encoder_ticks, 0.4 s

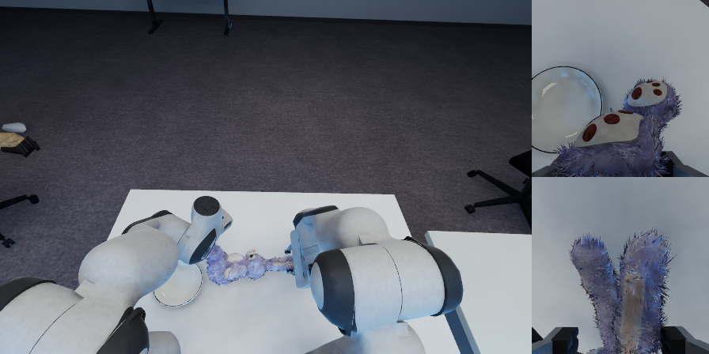R joints 11 -1 -5 -159 78 140 59, 363 -150 128, 12 64 -76, -96 -11 -24, 58. L joints 13 -18 -34 -159 2 148 -27, 377 144 201, 13 16 -98, 77 -64 0, 45. Camera -103 -58 1070, 68 0 -73, 3 -100 2
2168,2034,1993,244,2939,3643,2717,58,2199,1842,1662,237,2075,3730,1745,45

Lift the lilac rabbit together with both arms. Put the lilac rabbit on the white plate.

2153,1801,2000,132,2791,3658,2925,63,2160,1792,1776,217,2019,3727,1949,35
